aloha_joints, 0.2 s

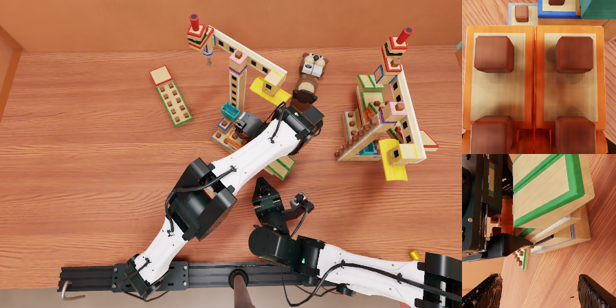R joints 72 72 14 21 56 109, 214 -54 107, 93 16 -33, -28 -28 -92, 49. L joints -50 134 118 -79 -29 -103, 340 -31 88, 32 38 -87, 78 -62 2, 63. Camera 60 34 796, 34 -1 -94, -3 -100 0
[-0.877, 2.340, 2.056, -1.385, -0.507, -1.805, 0.66, 1.252, 1.250, 0.243, 0.373, 0.980, 1.895, 0.51]

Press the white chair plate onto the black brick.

[-0.874, 2.366, 1.974, -1.330, -0.451, -1.797, 0.23, 1.252, 1.250, 0.243, 0.373, 0.980, 1.895, 0.52]
